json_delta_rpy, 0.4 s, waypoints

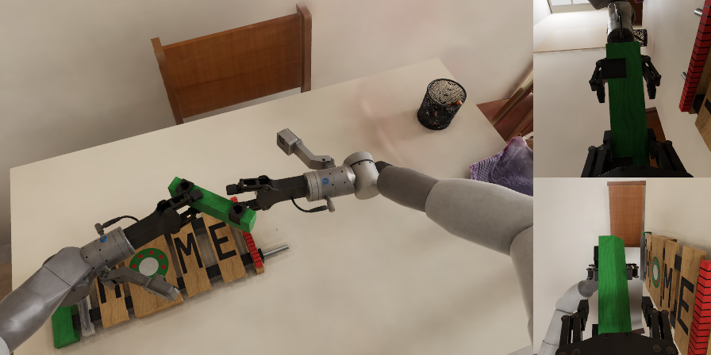R 494 -47 131, 13 99 -1, 0 -1 -100, 64. L 510 20 132, 25 -97 0, 0 0 -100, 40. Camera 121 20 811, 50 -18 -85, -33 -94 0

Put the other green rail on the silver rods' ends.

{"right": {"position": {"x": -7.1, "y": 30.8, "z": 0.4}, "rotation": {"roll": 0.3, "pitch": 0.1, "yaw": 0.2}, "grip": 0.87}, "left": {"rotation": {"roll": 0.0, "pitch": 0.1, "yaw": 0.0}, "grip": 0.00}}
